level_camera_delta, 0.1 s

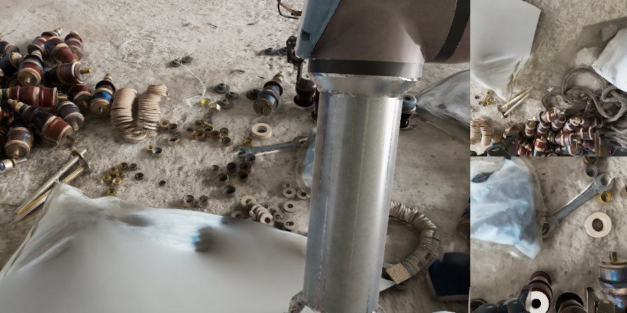R 188 581 906, 0 100 0, -91 0 41, 62. L -489 301 354, -13 88 46, -95 2 -31, 88. Camera 714, 0 68 74, 100 0 0

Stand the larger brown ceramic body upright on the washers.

R536502513500497500501
